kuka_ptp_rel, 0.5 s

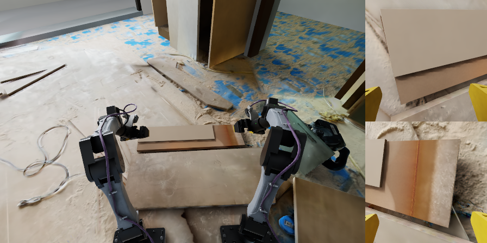R joints -22 119 98 -55 -30 -22, 450 -302 102, 38 38 -84, 15 -93 -35, 93. L joints 15 116 89 -46 28 16, 452 255 98, 38 -38 -84, -16 -92 35, 93. Camera -111 19 812, 67 0 -74, -4 -100 -3

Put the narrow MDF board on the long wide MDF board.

R: PTP_REL {A1 -0.73, A2 -3.39, A3 -11.76, A4 7.35, A5 -0.06, A6 -0.83}
L: PTP_REL {A1 0.78, A2 -1.96, A3 -9.23, A4 5.66, A5 -0.02, A6 1.13}
